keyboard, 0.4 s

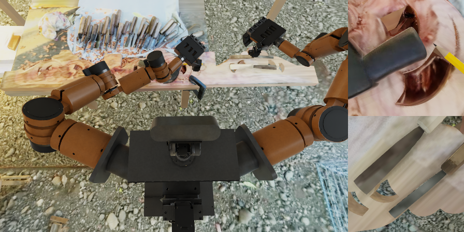R 438 941 739, 0 100 0, 4 0 -100, 46, tips -97 -75 148, -100 -121 154, -77 -139 149, -37 -90 43, -19 -109 35. L 125 1016 700, 0 100 3, 9 -3 100, 23, tips -96 81 142, -86 102 145, -61 116 141, -37 90 43, -18 109 36. Camera 1037, -1 95 32, 100 1 0

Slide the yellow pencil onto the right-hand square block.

R> a14 f1 s2 x25 thumb 0 -5 -5 index 16 23 -10 middle 16 24 -9 L> a12 r48 w1 x1
